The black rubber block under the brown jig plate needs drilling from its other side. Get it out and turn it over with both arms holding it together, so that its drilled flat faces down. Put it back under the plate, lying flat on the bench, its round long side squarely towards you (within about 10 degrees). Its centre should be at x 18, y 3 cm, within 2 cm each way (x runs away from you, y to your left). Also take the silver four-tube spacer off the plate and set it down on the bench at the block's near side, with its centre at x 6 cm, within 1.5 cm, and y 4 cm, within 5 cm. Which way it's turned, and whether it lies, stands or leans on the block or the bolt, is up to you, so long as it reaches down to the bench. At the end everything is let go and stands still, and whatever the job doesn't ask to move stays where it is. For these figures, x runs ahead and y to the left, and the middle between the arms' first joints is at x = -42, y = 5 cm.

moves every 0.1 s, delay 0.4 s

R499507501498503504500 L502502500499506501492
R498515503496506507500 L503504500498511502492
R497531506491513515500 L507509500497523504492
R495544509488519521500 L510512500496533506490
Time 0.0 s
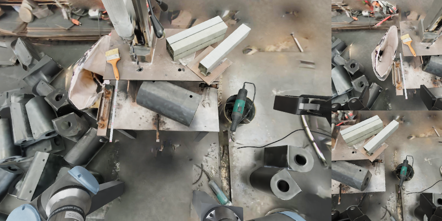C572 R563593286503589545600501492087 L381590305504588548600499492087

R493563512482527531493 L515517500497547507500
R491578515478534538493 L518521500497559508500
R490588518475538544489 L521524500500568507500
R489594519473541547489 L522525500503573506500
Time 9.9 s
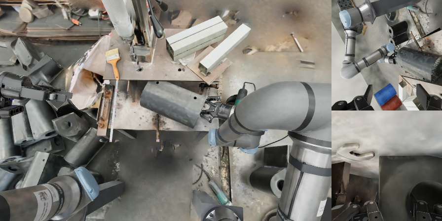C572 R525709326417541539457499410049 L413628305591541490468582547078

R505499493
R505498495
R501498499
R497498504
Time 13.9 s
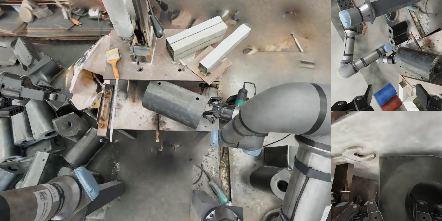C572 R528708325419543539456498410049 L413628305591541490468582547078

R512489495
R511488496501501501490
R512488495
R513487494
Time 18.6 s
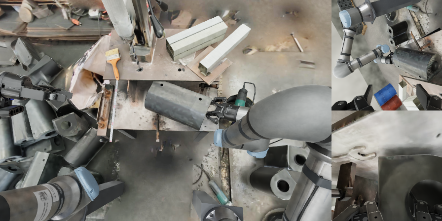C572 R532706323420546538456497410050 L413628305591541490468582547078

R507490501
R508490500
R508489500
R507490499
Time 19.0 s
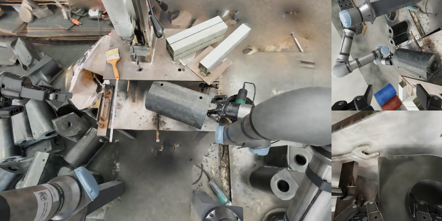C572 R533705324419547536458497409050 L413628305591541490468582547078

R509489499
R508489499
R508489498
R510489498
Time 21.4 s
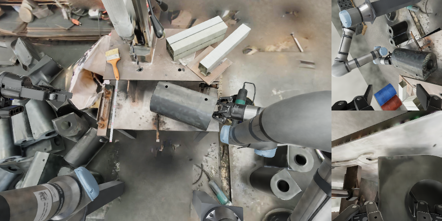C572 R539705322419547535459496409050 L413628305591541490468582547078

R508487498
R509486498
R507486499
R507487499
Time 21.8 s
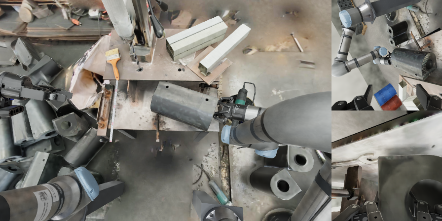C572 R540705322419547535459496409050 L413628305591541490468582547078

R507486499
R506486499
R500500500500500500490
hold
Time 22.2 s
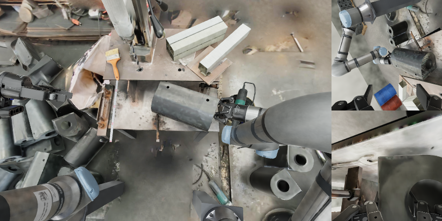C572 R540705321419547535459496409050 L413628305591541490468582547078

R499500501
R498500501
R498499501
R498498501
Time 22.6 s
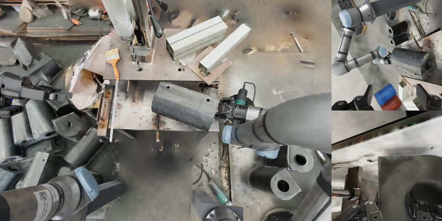C572 R541705321419547535459496409050 L413628305591541490468582547078

R499498500
R500497499
R501497498
R501497498
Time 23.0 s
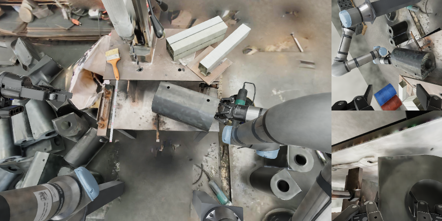C572 R541706321419547535459496409050 L413628305591541490468582547078

R502497498
R502496499
R501496500
R500495501
R500495501
R500495501
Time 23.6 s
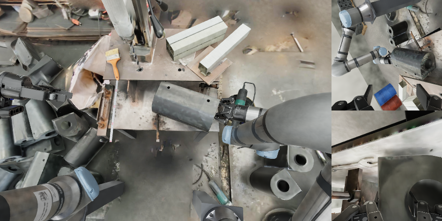C572 R541706321419548534459496409051 L413628305591541490468582547078

R500495501
R500495501
R500495501
R500495501
R500495501
R500495501
R500492502
R500489502
R501487503501499500490
R501485503
R501485503
R502486503
R502488502
R503490501
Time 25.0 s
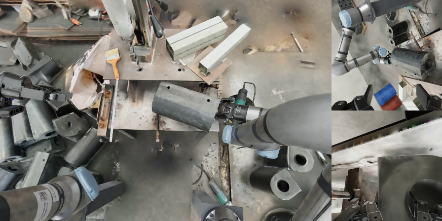C572 R541705321419548534459496409051 L413628305591541490468582547078

R505489500
R506489500
R506491499
R506492499
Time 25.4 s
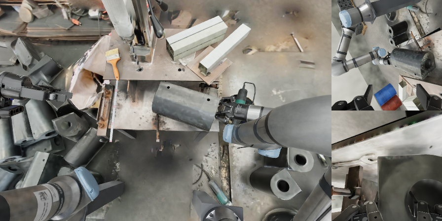C572 R541704321419548534460496409051 L413628305591541490468582547078

R507492499
R507491499
R507491499
R508490499
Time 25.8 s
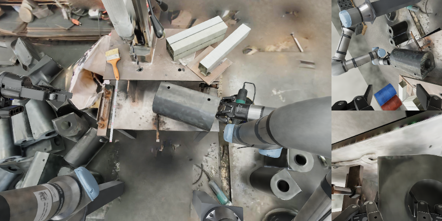C572 R542704321419548533460496408051 L413628305591541490468582547078

R509490499
R507491499
R506492499
R507492499
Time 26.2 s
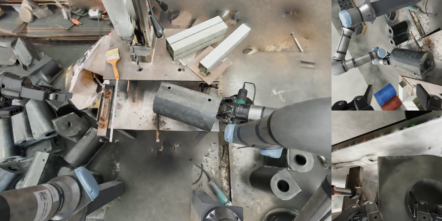C572 R543704321419549533460496408051 L413628305591541490468582547078

R508492498
R508491498
R507491498
R508491498
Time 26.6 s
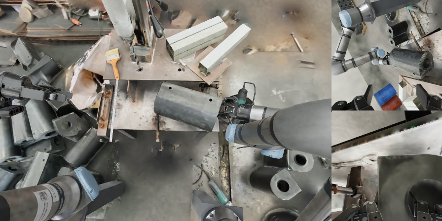C572 R544703320419548533460496408051 L413628305591541490468582547078

R508491498
R508491499
R510490498
R509490498
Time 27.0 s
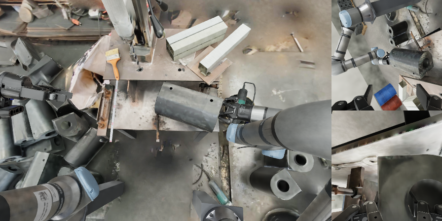C572 R545703320419549533460496408051 L413628305591541490468582547078

R508491498
R508491498
R508490498
R508491497
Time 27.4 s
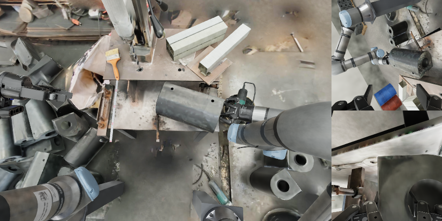C572 R546703319419549533460496408051 L413628305591541490468582547078

R509490496501501501490
R509490496
R508490497
R509490496
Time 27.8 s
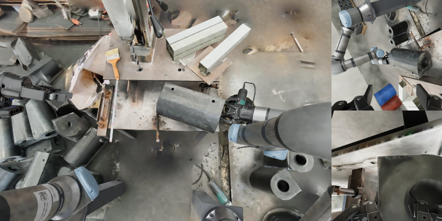C572 R547704319419549533460496408051 L413628305591541490468582547078

R508490497
R506490497
R507490496501502501490
R506490497
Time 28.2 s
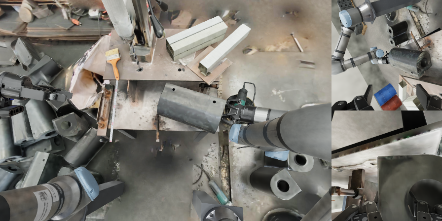C572 R548704318419549533460496408051 L413628305591541490468582547078

R507490496
R508489496
R508489496
R507490496
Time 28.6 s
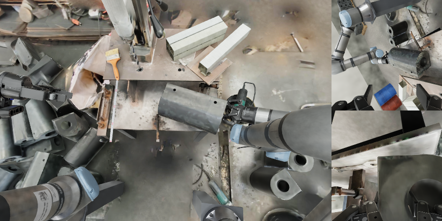C572 R549704318419549533460496409051 L413628305591541490468582547078

R507490497
R506490498
R506490498
R505490499
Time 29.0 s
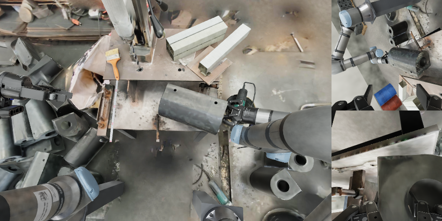C572 R550704317420549534459495409051 L413628305591541490468582547078

R500500500500500500490
R500500500
R498501501
R498501501
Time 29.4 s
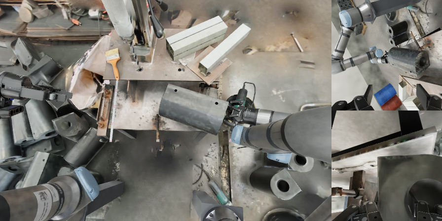C572 R550704316420549534459495409051 L413628305591541490468582547078

R499500500
hold
R500498499
R501498499
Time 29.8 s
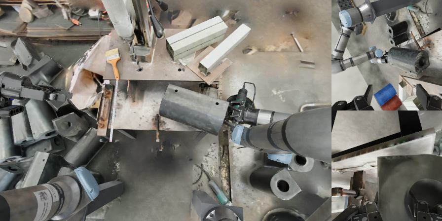C572 R551704316420549534458495409051 L413628305591541490468582547078

R502497499
R502497499
R502496500
R501496501
R500495502
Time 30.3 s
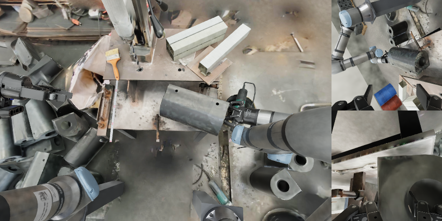C572 R551704316420550534459495409051 L413628305591541490468582547078

R499495503
R499495503
R499495503
R499496502
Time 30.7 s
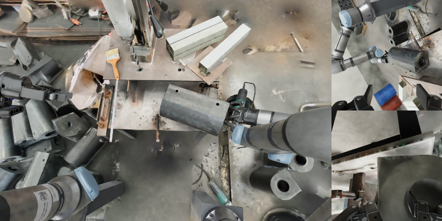C572 R551705316420550533459495409051 L413628305591541490468582547078

R499496502
R499496502
R499496502
R499496502
R499496502
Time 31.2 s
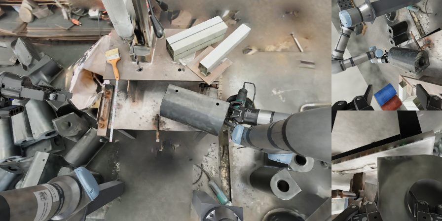C572 R551704316420550534459495409051 L413628305591541490468582547078

R499494501
R499491500
R500490499501501500490
R502489498
R503491497
R504492497
R505493496
R506492494501502500490
R506492494
R506493495
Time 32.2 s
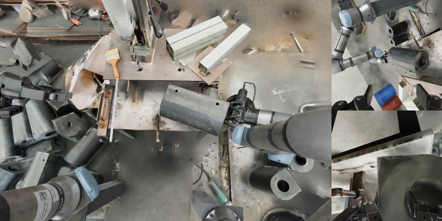C572 R551704316420550534458495409051 L413628305591541490468582547078

R506493495
R507492493501503500490
R507492493501503501490
R507492493501503501490
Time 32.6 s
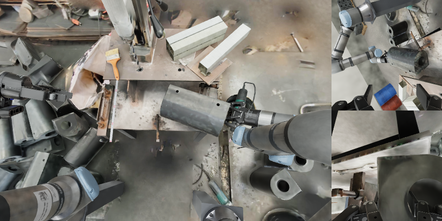C572 R552704315421550534458495409051 L413628305591541490468582547078

R508492492501503501490
R508493493502503501490
R508493493502503502490
R508493494502503502490
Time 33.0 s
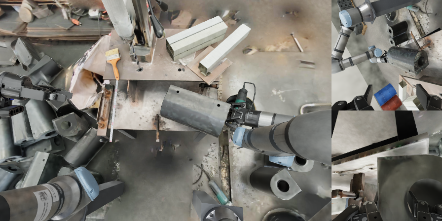C572 R552704314421551534457495410051 L413628305591541490468582547078

R509494492502503502490
R510492491503504503490
R509493492502503503490
R509494492503503503490
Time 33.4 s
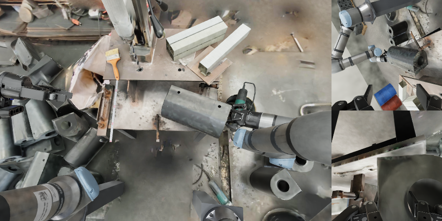C572 R553704312421551535456494410052 L413628305591541490468582547078

R508494494502502502490
R509493494502502502490
R508495495503502503490
R508496495503502504490
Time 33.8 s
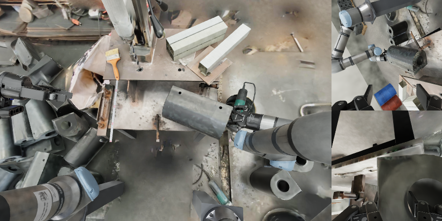C572 R554705311422550537455495411052 L413628305591541490468582547078

R507496497503501504490
R506497497503501504490
R504498499503501504490
R502500500503501504490
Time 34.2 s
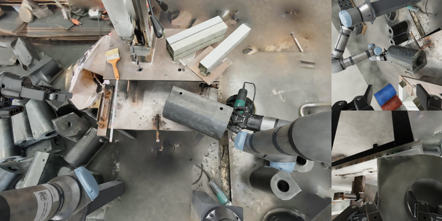C572 R555705310422550537454495411052 L413628305591541490468582547078

R502499500503501503490
R503498500503501504490
R503498500503500504490
R503498500502500503490
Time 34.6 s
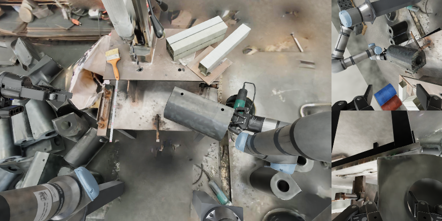C572 R556706309421548538454495411052 L413628305591541490468582547078

R502499501502500503490
hold
R500499501
R500499501
